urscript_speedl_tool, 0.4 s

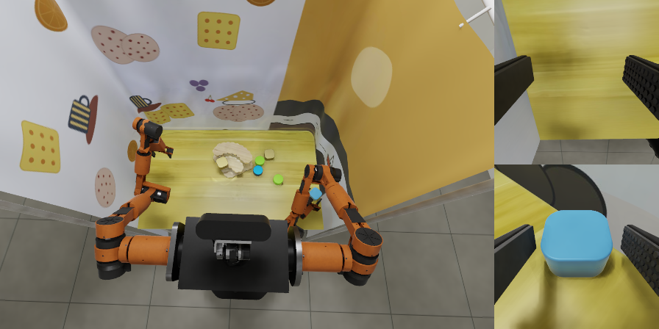R 388 1341 333, 63 50 60, 69 0 -72, 72. L -415 1159 484, -2 100 1, 100 3 -6, 73. Camera 1377, 1 93 35, 100 -1 0

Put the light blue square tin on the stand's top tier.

speedl(in_tool([-0.025, -0.003, 0.018, -0.02, 0.01, 0.01]), a=5) # right
rq_move(145) # right
speedl(in_tool([0.000, 0.000, 0.000, 0.00, 0.00, 0.00]), a=5) # left
rq_move(0) # left
